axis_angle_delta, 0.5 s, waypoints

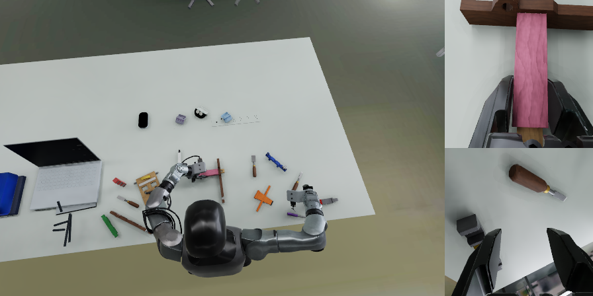R 185 -437 67, 36 -26 -90, 92 -7 39, 45. L 323 32 11, 4 -70 -72, -100 -6 0, 28. Camera 24 -35 1083, 38 -3 -93, -7 -100 0

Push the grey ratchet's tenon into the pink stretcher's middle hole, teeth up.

right position: -3.8 -5.8 -1.3; rotation: -0.57 0.82 0.10 20.1; gripper: 4.6
left position: -0.6 -0.2 -0.6; rotation: 0.21 0.93 -0.31 1.7; gripper: 0.0
